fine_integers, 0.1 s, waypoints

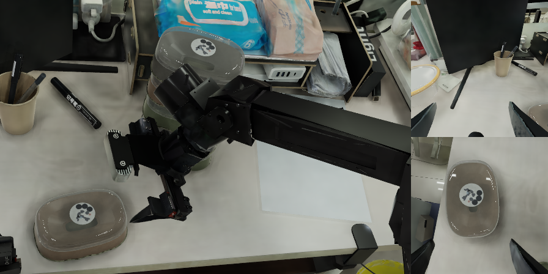R 317 85 85, -7 55 -83, 99 14 2, 87. L 244 328 143, 98 12 -13, 12 -99 -4, 88. Camera -105 192 772, 59 -27 -76, -17 -96 21
31726,8460,8457,-17381,-20130,-5383,8705,24367,32833,14254,-22763,-970,-20000,8780

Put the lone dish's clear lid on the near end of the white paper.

31825,9002,8498,-17363,-20407,-5101,8777,24368,32831,14263,-22761,-971,-20004,8780
